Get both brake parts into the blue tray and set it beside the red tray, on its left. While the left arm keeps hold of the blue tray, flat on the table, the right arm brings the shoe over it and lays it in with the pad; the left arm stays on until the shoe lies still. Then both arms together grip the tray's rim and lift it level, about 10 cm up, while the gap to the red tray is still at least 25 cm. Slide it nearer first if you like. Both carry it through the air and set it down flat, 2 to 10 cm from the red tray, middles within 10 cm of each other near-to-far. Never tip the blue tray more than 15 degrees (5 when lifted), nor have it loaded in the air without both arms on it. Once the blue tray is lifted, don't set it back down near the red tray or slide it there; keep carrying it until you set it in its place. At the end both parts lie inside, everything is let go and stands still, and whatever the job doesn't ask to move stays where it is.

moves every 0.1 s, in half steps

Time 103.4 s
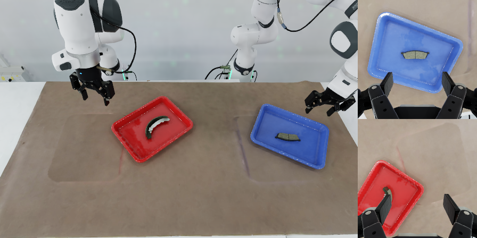C555 R429657377493599485405497530081e400586501 L635665374497600503401497515077e608589489

R606606578476528511500 L614592496496526498493
R607606572476526511500 L614592496496526498500
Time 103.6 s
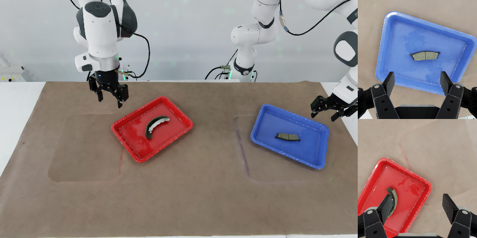C555 R439665381489598481407496537080e401586504 L644672374498600502402497521073e610590487

R605606568476526509500 L610596496496526498493
R605606562476526509500 L606598494496526498500
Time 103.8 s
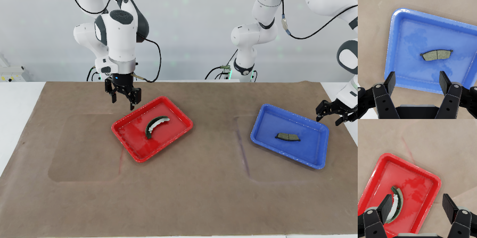C555 R448674386485596477410496543080e402586505 L653679374499600502404498527070e612591484

R601610556476528509494 L600604492496526498493
R601616548476528509494 L596608492498526500500
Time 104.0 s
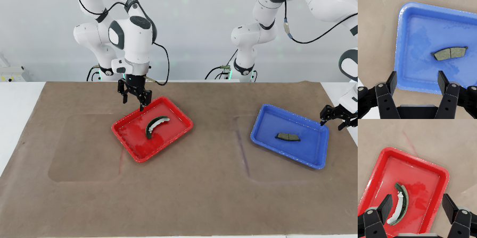C555 R456681391480594472413497550077e404586505 L661686374500600502406499533066e614593481

R595630538478526508493 L584614492498526500494
R589642530480526508500 L576620490496526502500
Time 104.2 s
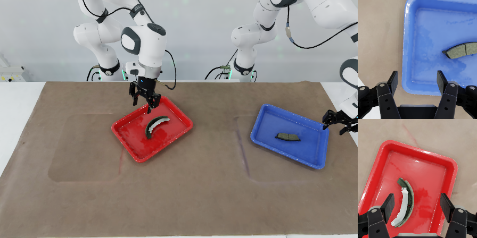C555 R463690395476592468417498556074e407587501 L668695374500600502408499539063e616595477

R568634517484520504500 L552610489496520502500
R550620509490516502500 L534596491496514502500
